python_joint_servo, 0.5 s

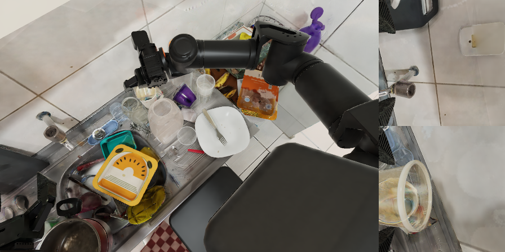R joints -68 -30 72 -82 -137 17 -69, 588 -80 250, 39 10 -92, -32 -92 -23, 94. L joints -2 10 31 -148 -4 71 -51, 480 329 441, 92 -28 -26, -29 -96 1, 95. Camera 175 43 925, 24 -22 -95, -67 -75 0
right.servo_j([-1.182, -0.530, 1.252, -1.426, -2.386, 0.304, -1.199])
right.gripper.move(0.094)
left.servo_j([-0.039, 0.176, 0.536, -2.576, -0.068, 1.237, -0.899])
left.gripper.move(0.095)

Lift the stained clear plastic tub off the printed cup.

right.servo_j([-1.175, -0.514, 1.262, -1.396, -2.370, 0.307, -1.174])
right.gripper.move(0.071)
